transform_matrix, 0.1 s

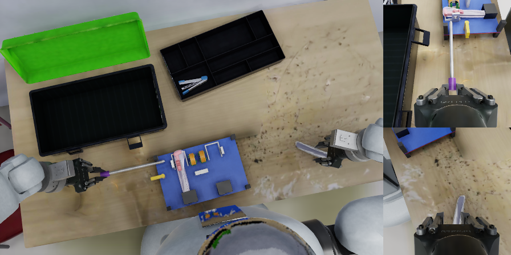R 198 -339 75, 11 25 -96, 92 -40 0, 35. L 274 270 46, 0 -50 -86, -100 0 0, 16. Camera 95 49 1343, 20 -4 -98, -21 -98 0
right matrix: 0.388 0.915 0.109 0.198 0.882 -0.403 0.246 -0.339 0.269 0.001 -0.963 0.075; gripper: 0.035
left matrix: 0.003 -1.000 0.001 0.274 -0.863 -0.003 -0.505 0.270 0.505 0.000 -0.863 0.046; gripper: 0.016

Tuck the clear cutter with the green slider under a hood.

right matrix: 0.526 0.839 0.137 0.194 0.811 -0.544 0.217 -0.374 0.256 -0.003 -0.967 0.069; gripper: 0.034
left matrix: 0.004 -1.000 0.002 0.274 -0.863 -0.004 -0.505 0.270 0.505 0.000 -0.863 0.046; gripper: 0.000
